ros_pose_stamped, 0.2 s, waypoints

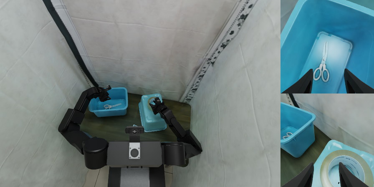R 409 -124 295, 72 54 -44, 59 -80 0, 37. L 496 238 235, 25 -49 -84, -89 -46 0, 44. Camera -131 -21 1348, 51 -1 -86, 0 -100 1
right_pose: {position: {x: 0.4088, y: -0.1236, z: 0.2945}, orientation: {x: -0.805, y: -0.265, z: -0.505, w: 0.167}}
right_gripper: {position: 0.0372}
left_pose: {position: {x: 0.4964, y: 0.2380, z: 0.2355}, orientation: {x: 0.818, y: -0.500, z: 0.244, w: 0.148}}
left_gripper: {position: 0.0444}

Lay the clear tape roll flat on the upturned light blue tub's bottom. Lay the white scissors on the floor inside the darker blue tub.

right_pose: {position: {x: 0.4088, y: -0.1238, z: 0.2945}, orientation: {x: -0.805, y: -0.265, z: -0.504, w: 0.167}}
right_gripper: {position: 0.0379}
left_pose: {position: {x: 0.4921, y: 0.2414, z: 0.2420}, orientation: {x: 0.817, y: -0.497, z: 0.251, w: 0.149}}
left_gripper: {position: 0.0450}
